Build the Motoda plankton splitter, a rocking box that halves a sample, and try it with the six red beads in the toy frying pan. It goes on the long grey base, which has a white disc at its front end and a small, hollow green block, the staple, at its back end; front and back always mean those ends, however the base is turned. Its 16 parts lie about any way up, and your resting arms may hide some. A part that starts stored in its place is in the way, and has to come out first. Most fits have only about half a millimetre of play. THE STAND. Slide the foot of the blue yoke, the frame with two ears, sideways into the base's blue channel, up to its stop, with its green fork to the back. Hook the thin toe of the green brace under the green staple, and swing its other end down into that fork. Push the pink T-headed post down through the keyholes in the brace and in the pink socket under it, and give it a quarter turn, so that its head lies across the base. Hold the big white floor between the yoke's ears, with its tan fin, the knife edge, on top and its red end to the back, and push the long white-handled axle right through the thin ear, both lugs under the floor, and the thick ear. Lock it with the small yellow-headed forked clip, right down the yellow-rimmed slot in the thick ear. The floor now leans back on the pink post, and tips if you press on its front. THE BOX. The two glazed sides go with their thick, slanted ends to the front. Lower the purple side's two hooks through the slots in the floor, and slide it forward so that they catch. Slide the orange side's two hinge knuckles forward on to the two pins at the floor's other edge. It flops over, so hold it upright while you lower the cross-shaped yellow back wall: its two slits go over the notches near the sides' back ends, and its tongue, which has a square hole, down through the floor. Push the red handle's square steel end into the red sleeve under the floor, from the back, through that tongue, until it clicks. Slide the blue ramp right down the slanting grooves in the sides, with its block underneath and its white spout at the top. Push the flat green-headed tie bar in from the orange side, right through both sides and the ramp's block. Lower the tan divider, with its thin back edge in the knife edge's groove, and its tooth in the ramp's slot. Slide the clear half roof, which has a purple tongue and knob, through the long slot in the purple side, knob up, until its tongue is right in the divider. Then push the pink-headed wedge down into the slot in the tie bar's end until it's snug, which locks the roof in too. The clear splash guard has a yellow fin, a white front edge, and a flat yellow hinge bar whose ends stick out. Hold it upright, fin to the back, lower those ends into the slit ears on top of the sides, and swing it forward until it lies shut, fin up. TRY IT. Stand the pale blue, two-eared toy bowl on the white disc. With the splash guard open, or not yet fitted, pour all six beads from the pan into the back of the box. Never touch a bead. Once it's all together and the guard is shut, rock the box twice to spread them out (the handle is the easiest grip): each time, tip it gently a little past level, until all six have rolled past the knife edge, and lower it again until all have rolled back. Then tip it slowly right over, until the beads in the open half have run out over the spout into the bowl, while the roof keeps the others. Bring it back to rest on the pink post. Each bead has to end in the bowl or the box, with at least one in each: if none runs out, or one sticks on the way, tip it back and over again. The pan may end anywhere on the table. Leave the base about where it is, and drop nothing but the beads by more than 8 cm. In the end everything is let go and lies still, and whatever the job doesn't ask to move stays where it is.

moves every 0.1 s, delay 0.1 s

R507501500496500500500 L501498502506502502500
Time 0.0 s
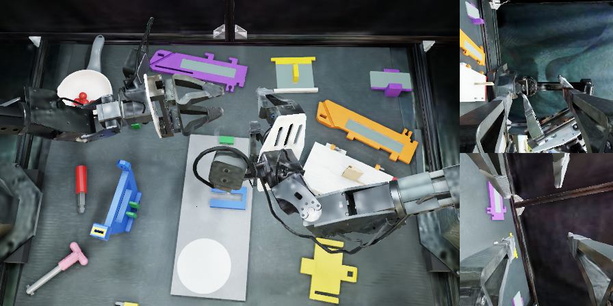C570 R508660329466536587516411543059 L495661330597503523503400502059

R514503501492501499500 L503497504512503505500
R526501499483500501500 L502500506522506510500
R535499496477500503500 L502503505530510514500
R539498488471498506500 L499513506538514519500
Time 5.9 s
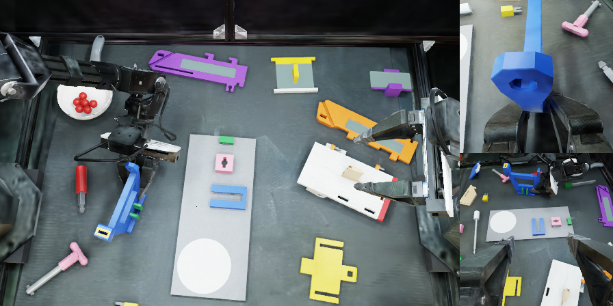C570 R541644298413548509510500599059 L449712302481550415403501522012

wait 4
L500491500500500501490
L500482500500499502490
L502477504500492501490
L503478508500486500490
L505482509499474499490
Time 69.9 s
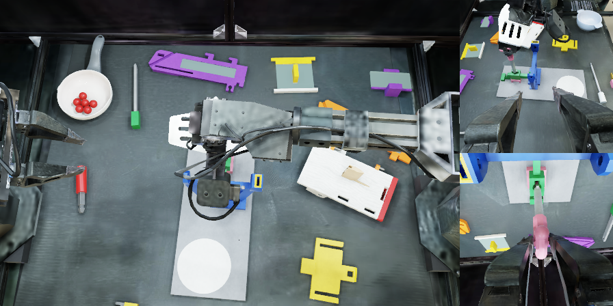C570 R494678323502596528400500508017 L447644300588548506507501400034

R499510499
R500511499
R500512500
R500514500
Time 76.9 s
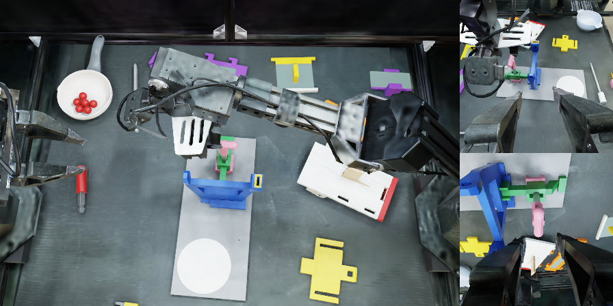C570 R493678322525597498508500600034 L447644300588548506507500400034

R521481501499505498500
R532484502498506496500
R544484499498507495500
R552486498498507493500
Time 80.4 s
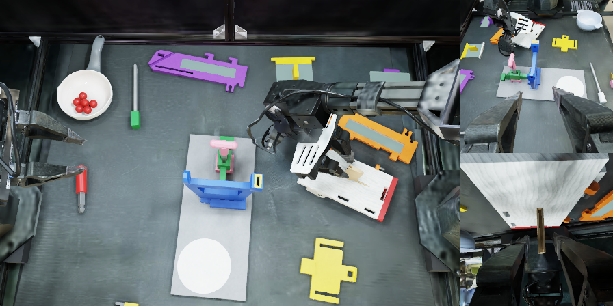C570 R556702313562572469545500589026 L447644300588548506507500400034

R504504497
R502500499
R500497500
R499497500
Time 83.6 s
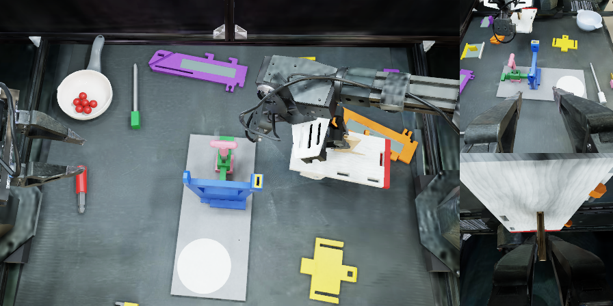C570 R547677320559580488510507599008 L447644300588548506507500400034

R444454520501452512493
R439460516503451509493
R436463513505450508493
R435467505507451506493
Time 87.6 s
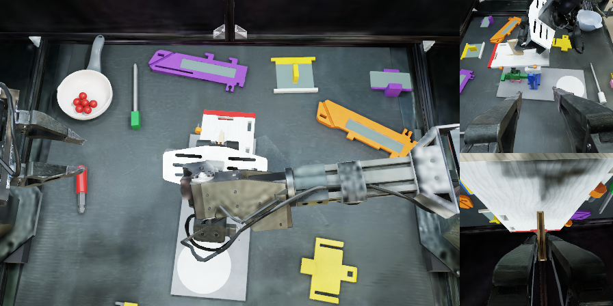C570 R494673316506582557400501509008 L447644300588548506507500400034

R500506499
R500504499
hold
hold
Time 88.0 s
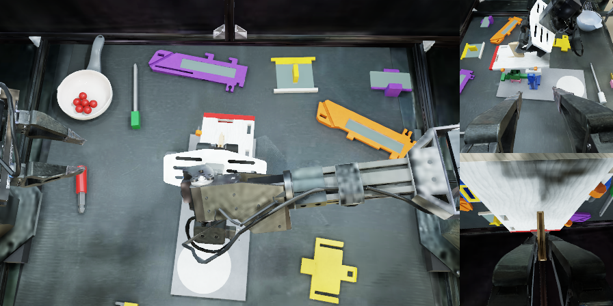C570 R494675316506582557400501509008 L447644300588548506507500400034

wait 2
L495499498500500502500
L491497494500500503500
L485498488499501506500
L481499485500501508500
L481504482501501511500
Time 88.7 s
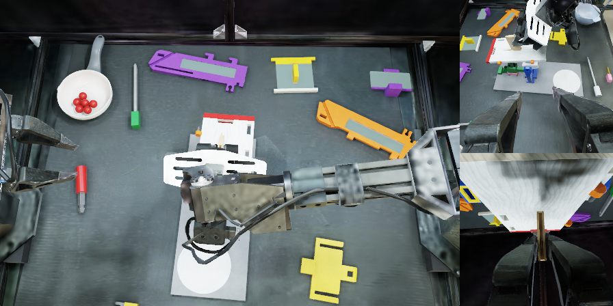C570 R494675316506582557400501509008 L443645297584553505507499400034

L483508480502502513500
L486511477502502514500
L488514475502501515500
L495524463501501519500
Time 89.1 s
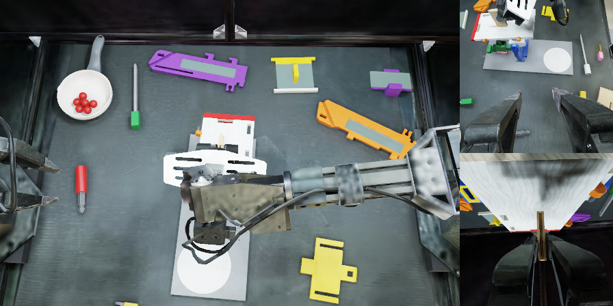C570 R494675316506582557400501509008 L437649289575567503505499400034

L501532454501502522500
L512539452501502522500
L520541453500502520500
L528541457500501517500
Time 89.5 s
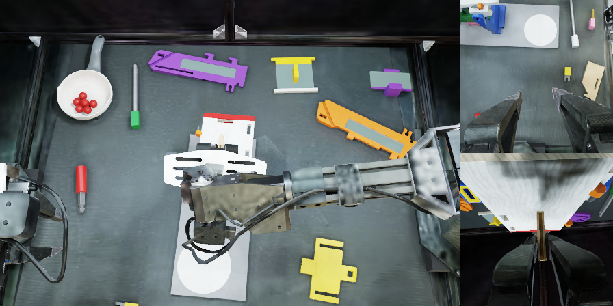C570 R494675316506582557400501509008 L438661273555584502502502400034

L532541459500502515500
L536542463500501513500
L538542465499500512500
L540544467499500510500
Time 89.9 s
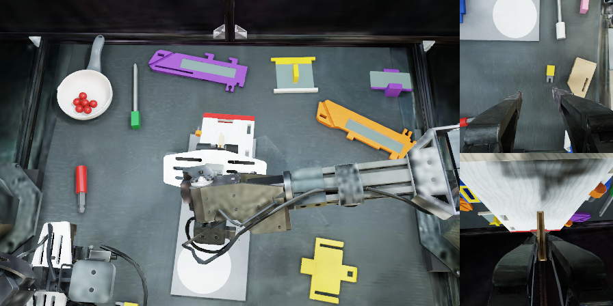C570 R494675316506582557400501509008 L449677257537593502499503400034

L541545469499500509500
L539547473499500508500
L536546478499500507500
L529540485499500504500
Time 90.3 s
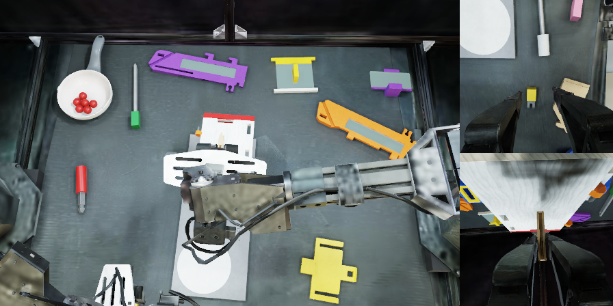C570 R494675316506582557400501509008 L461696246524597502498503400034

L523535491
L519521498499499498500
L518511502499497497500
L514500504499497497500
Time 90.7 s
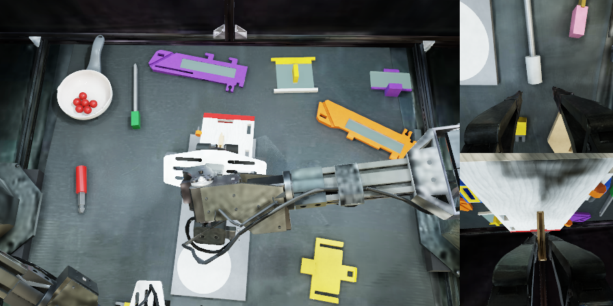C570 R494675316506582557400501509008 L468710242520598502498503400034

L509494503499498497500
L506491502499499497500
L504491502
L503491502
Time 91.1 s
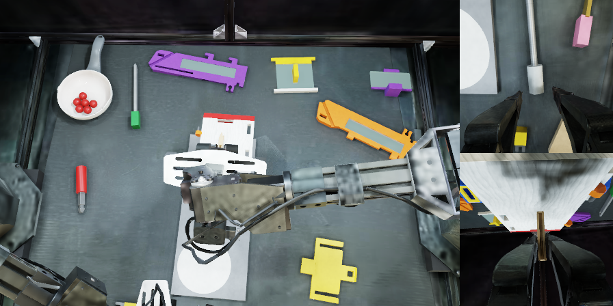C570 R494675316506582557400501509008 L470712242521598502499503400034

L503491502
L503491502
L503491502
L502493501
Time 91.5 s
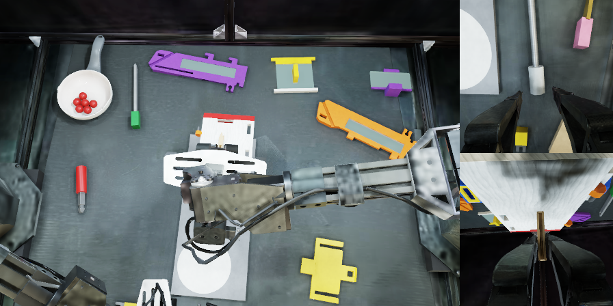C570 R494675316506582557400501509008 L471711243522597503500503400034

L501496500
L500498500
hold
hold
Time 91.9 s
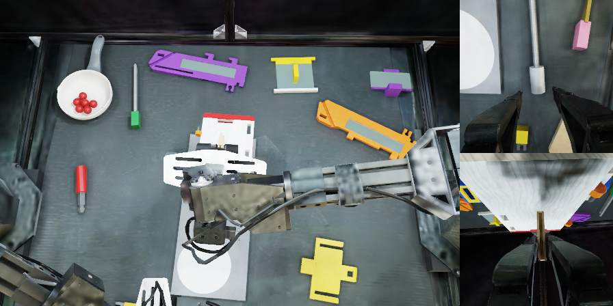C570 R494675316506582557400501509008 L471710243523597502500502400034

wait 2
L501506500500499500500
L504512500499498500500
L504518500
L504523501
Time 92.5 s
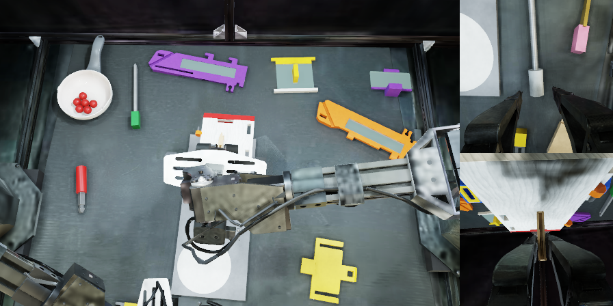C570 R494675316506582557400501509008 L472711243524597501502501400034

L502523501
L502521502
L500515501
L499511501
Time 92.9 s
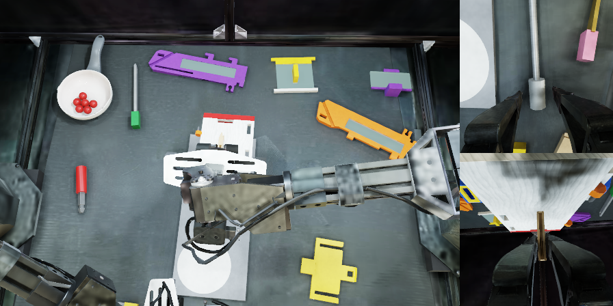C570 R494675316506582557400501509008 L474716243524597501502500400034

L498508501
L498508501
L498507501
L498507501
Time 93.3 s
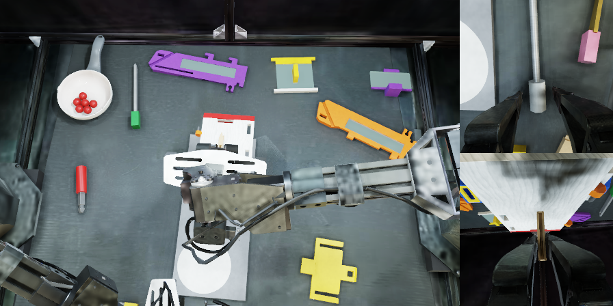C570 R494675316506582557400501509008 L474717243524597501502501400034

L498505501
L499503500
hold
hold
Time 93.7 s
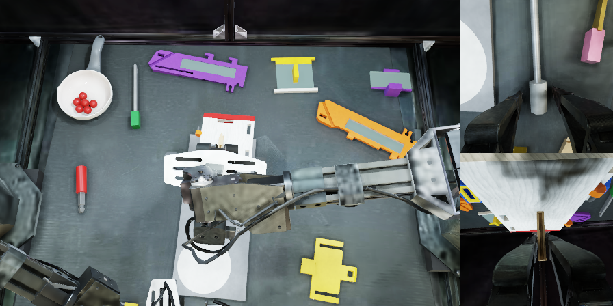C570 R494675316506582557400501509008 L474718243523597502502501400034

L499500500500500500466
L499500500500500500466
L500500500500500500480
L499500500500500500483
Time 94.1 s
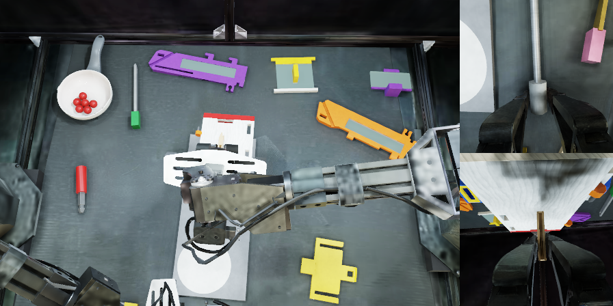C570 R494675316506582557400501509008 L474718243523597502502501400018

L499500500500500500483
L500500500500501500483
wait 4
L499497500
L499494499
L499486499
L500478499
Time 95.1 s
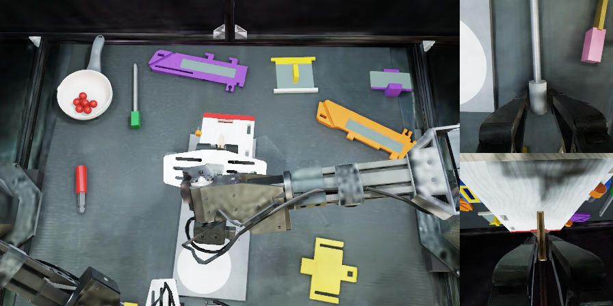C570 R494675316506582557400501509008 L473718243523597502502502400018

L496483497500501500490
L493490494500502499490
L492488499503502499490
L491482504506502499490
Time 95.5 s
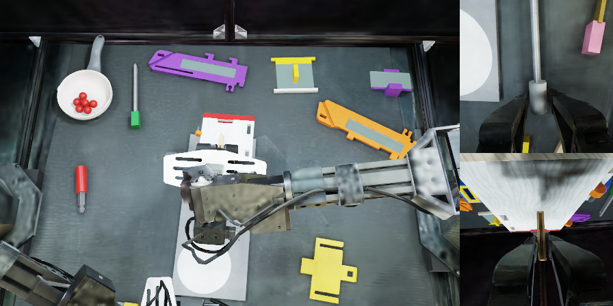C570 R493675316506582557400501509008 L471715244521598503501503400018

L483477520515502498490
L476476533522502498490
L467474547531503497490
L463472556537504496490
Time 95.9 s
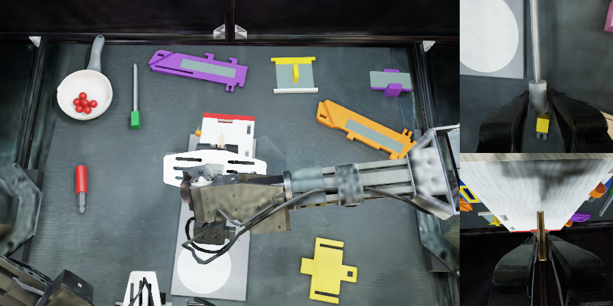C570 R493675316506582557400501509008 L465709253522595522499523403018

L460471562541504496490
L460471564542505495490
L461472565543504496490
L461472565543504496490
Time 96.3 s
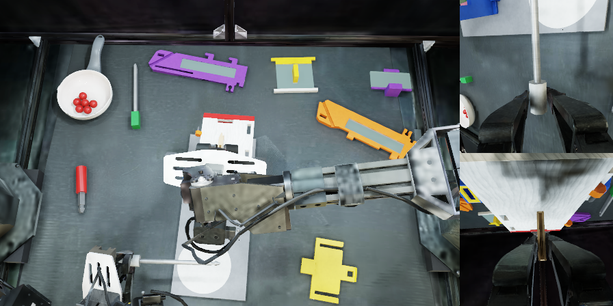C570 R493675316506582557400501509008 L450701275527573563496566425018

L462473565543504496490
L463474564544505497490
L468476556540504497490
L473478548535504498490
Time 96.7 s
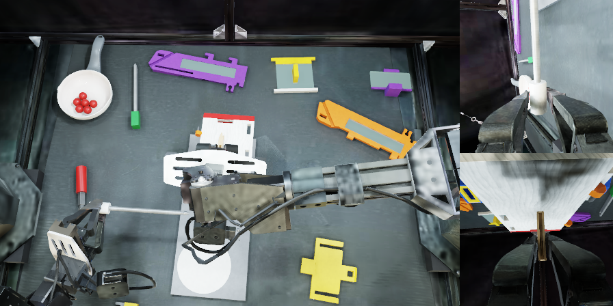C570 R493675316506582557400501509008 L437692298532533589497594466018

L481482539528502498490
L486485533523501499490
L499490518514500498490
L509493506507499497490
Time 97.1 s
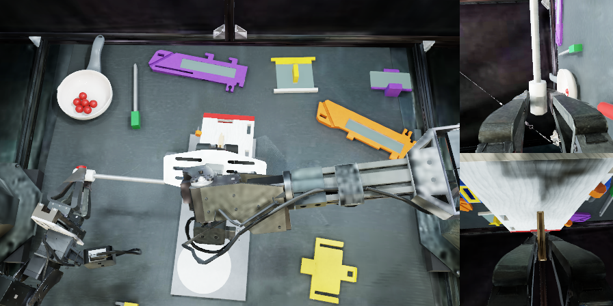C570 R493675316506582557400501509008 L432687310535505594498600495018

L509495501504499497490
L505496500502500498490
L501497500
L500498500
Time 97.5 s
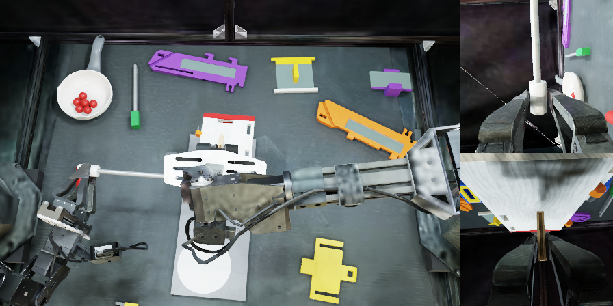C570 R493675316506582557400501509008 L434686311535502594500600498018

L500498500
L500498500
L500498500
hold
hold
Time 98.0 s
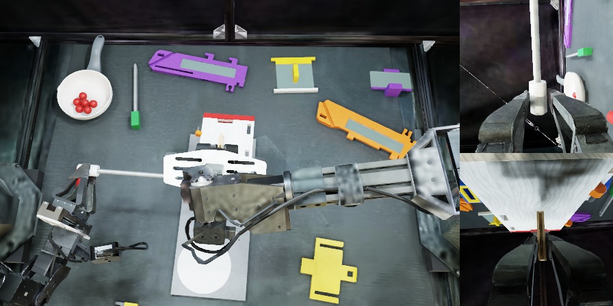C570 R493675316506582557400501509008 L434686311535501594500600499018

hold
hold
hold
L502499500
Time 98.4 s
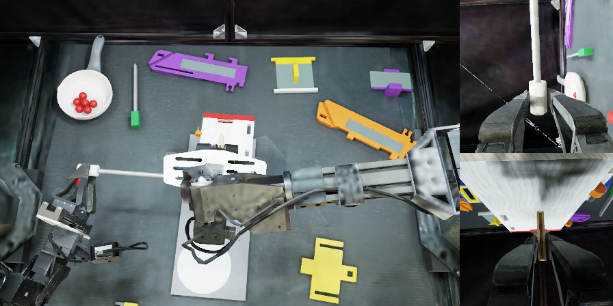C570 R493675316506582557400501509008 L434685311535500594500600500018

L505499500501499499490
L507498500
L508499500
L505499499
L503499499
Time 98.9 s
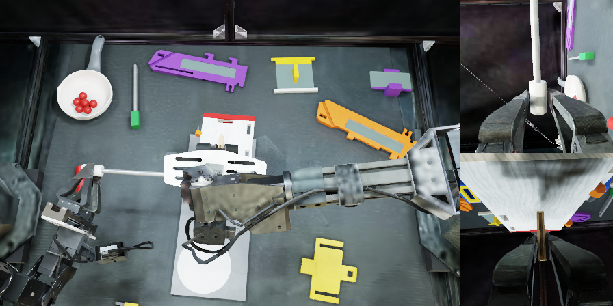C570 R493675316506582557400501509008 L436685311534499594502600500018

hold
hold
hold
hold
